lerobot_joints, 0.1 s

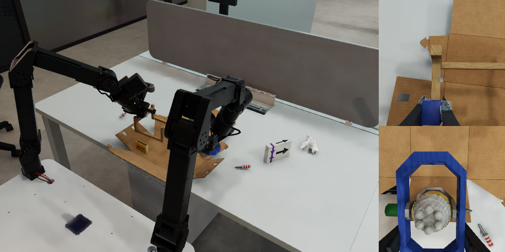R joints 5 105 91 -73 -22 -85, 344 -206 137, -1 37 -93, 100 1 0, 60. L joints -37 98 68 -29 -25 -34, 377 115 122, 63 6 -78, 8 -100 -1, 17. Camera -411 -663 833, 67 48 -57, 58 -81 0
{"right_j1.pos": 5.0, "right_j2.pos": 105.4, "right_j3.pos": 91.4, "right_j4.pos": -73.2, "right_j5.pos": -21.6, "right_j6.pos": -84.7, "right_grip.pos": 68, "left_j1.pos": -36.7, "left_j2.pos": 97.6, "left_j3.pos": 68.0, "left_j4.pos": -29.2, "left_j5.pos": -25.4, "left_j6.pos": -33.7, "left_grip.pos": 20}

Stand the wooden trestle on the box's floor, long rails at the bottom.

{"right_j1.pos": 5.0, "right_j2.pos": 105.4, "right_j3.pos": 91.4, "right_j4.pos": -73.2, "right_j5.pos": -21.6, "right_j6.pos": -84.7, "right_grip.pos": 57, "left_j1.pos": -40.4, "left_j2.pos": 99.0, "left_j3.pos": 66.2, "left_j4.pos": -25.8, "left_j5.pos": -26.9, "left_j6.pos": -36.0, "left_grip.pos": 3}
